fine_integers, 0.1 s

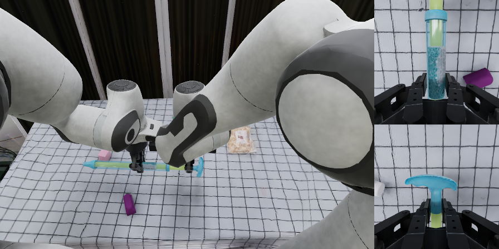R 379 -39 102, 0 0 -100, -100 5 0, 17. L 387 127 101, 0 1 -100, -100 5 0, 28. Camera -89 -33 759, 71 0 -70, -1 -100 -1
37889,-3939,10165,-21633,22715,-24,1668,38725,12694,10109,-21648,22738,95,2808

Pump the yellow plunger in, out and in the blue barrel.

37791,-4136,10065,-21673,22718,-19,3,38705,12695,10079,-21648,22736,77,19
